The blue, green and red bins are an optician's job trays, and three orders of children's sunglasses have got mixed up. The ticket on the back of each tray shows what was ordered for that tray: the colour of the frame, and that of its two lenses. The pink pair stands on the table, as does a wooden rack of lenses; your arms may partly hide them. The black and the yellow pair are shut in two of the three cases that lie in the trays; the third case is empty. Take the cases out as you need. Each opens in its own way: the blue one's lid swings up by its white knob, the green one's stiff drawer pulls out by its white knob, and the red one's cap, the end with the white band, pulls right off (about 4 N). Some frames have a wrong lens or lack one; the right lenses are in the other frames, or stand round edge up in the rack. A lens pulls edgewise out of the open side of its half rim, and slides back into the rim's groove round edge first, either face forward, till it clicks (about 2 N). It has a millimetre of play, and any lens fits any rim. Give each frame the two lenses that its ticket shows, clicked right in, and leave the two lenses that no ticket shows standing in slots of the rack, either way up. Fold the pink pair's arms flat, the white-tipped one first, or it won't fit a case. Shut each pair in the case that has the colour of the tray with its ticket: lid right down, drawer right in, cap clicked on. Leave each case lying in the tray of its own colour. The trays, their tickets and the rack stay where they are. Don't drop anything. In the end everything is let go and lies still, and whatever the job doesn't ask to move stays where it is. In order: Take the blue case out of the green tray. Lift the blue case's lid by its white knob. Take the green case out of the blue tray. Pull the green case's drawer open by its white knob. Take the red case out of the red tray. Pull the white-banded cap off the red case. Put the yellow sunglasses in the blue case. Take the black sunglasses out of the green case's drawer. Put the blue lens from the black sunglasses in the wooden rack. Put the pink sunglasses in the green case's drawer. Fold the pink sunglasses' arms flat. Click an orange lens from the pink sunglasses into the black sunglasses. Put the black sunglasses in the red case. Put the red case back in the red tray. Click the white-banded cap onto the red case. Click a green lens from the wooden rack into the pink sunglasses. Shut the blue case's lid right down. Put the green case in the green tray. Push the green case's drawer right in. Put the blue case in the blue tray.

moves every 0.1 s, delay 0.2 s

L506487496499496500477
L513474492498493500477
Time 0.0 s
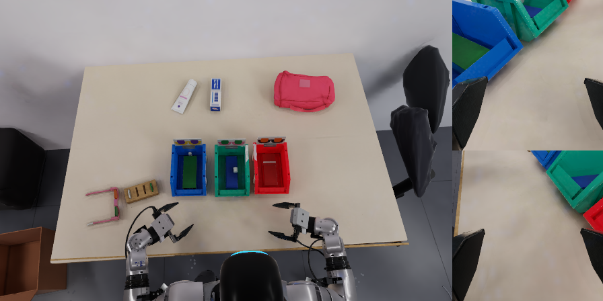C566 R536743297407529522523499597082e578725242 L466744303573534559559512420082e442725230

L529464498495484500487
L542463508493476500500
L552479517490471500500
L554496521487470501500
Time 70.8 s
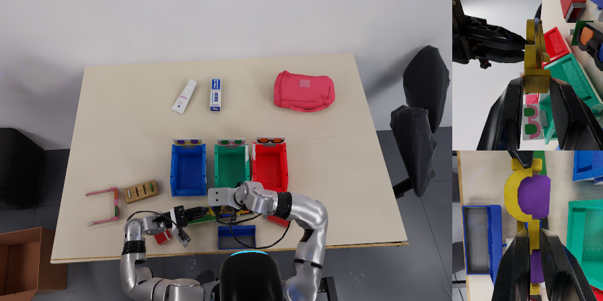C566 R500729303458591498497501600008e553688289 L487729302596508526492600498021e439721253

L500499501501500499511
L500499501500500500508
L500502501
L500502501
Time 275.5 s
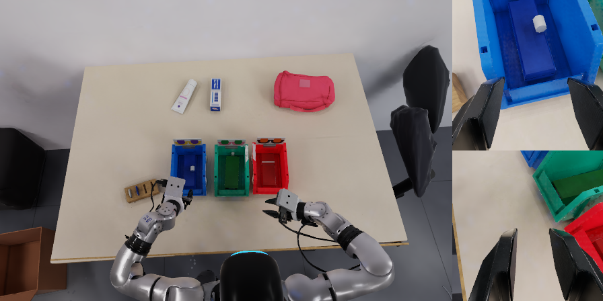C566 R529730304418553524531506595027e585684259 L462736319522569569595501469053e433708254

L496486491500509499500e497492491
L495493498
L496499500
L495501501
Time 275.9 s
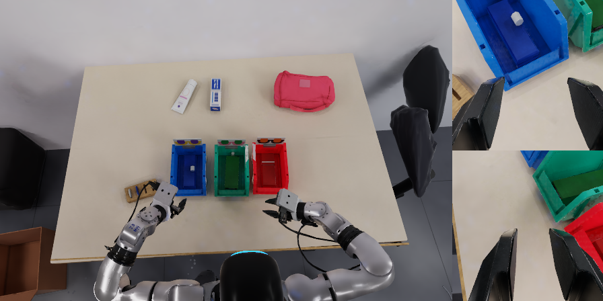C566 R529730304418553524531506595027e585684259 L461730314534569563588499453053e430700249

L495501501
L495502500
L497502500
L498501500
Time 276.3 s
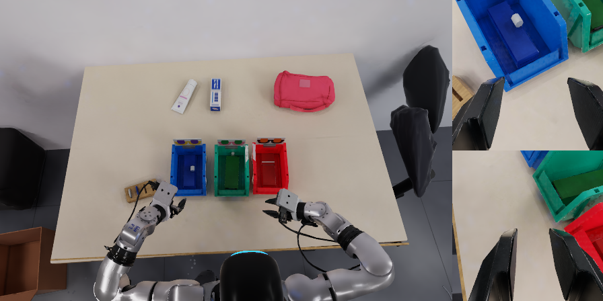C566 R529730304418553524531506595027e585684259 L461730314534570563588500453053e430700249

hold
hold
hold
hold
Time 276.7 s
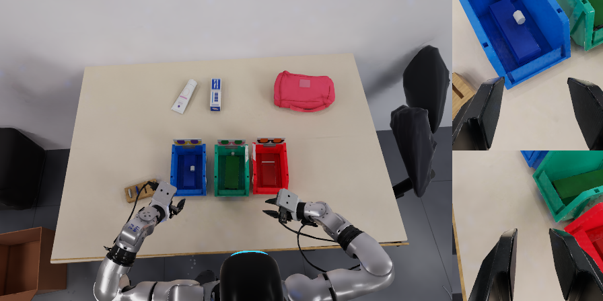C566 R529730304418553524531506595027e585684259 L460731314533570563589500454053e430700248

hold
hold
hold
hold
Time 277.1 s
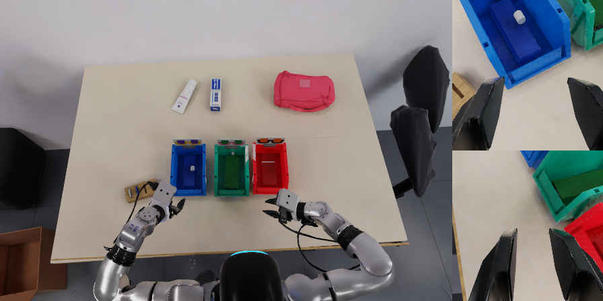C566 R529730304418553524531506595027e585684259 L460731314533570563589500454053e430700248

hold
hold
hold
hold
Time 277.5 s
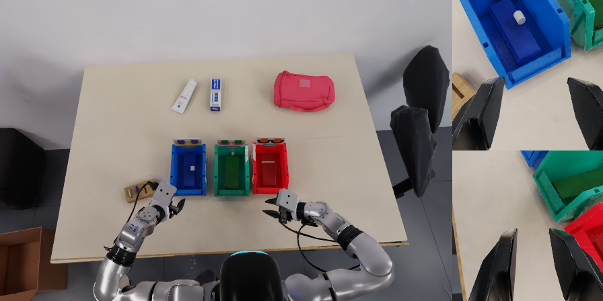C566 R529730304418553524531506595027e585684259 L460731314533570563589500454053e430700248

hold
hold
hold
hold
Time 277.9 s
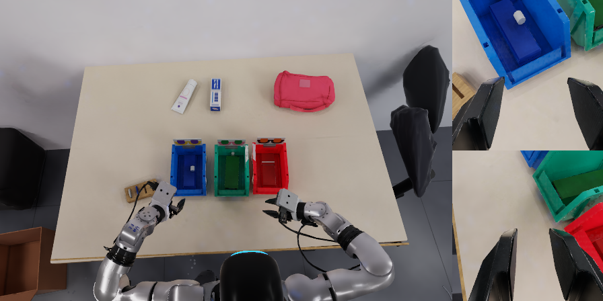C566 R529730304418553524531506595027e585684259 L460731314533570563589500454053e430700248

done
